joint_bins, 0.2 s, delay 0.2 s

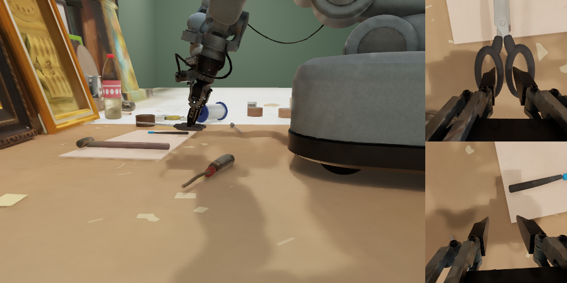R joints 20 47 -106 78 47 -4 -36, 408 -216 129, -9 35 -93, 100 0 -10, 40. L joints 44 -53 43 -104 -95 13 -70, 313 105 81, 31 3 -95, 7 -100 -1, 24. Camera -32 979 215, 30 -93 -19, -95 -31 0

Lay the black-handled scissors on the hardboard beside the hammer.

130 123 121 127 111 144 126 102 119 112 126 143 122 134 124 0
